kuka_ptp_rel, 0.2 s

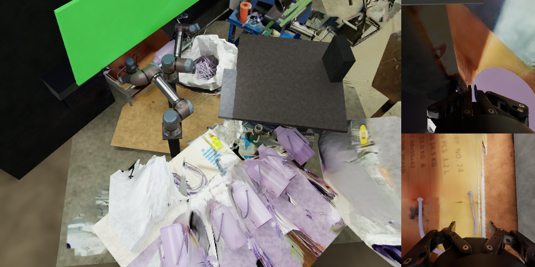R joints 36 -170 -53 -38 88 -95, -387 486 27, -8 14 -99, 66 -73 -16, 87. L joints -11 -233 79 -160 149 158, 19 868 127, -91 -20 -37, 41 -36 -84, 8. Camera 122 -1442 2481, 4 45 -89, 100 -8 1

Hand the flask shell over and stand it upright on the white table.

R: PTP_REL {A1 0.15, A2 0.22, A3 -1.85, A4 9.72, A5 -5.87, A6 0.39}
L: GRIP(0.4)
